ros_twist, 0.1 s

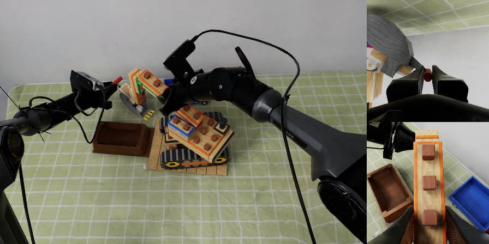R 429 69 190, 42 60 -68, 81 -59 -2, 31. L 539 255 95, 74 -57 -36, 59 80 -8, 12. Camera 13 -3 711, 54 5 -84, 1 -100 -5

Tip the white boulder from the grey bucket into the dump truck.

right_twist: {linear: {x: -0.003, y: 0.006, z: 0.001}, angular: {x: 0.00, y: 0.00, z: 0.00}}
right_gripper: {position: 0.027}
left_twist: {linear: {x: 0.000, y: 0.000, z: 0.000}, angular: {x: 0.00, y: 0.00, z: 0.00}}
left_gripper: {position: 0.007}
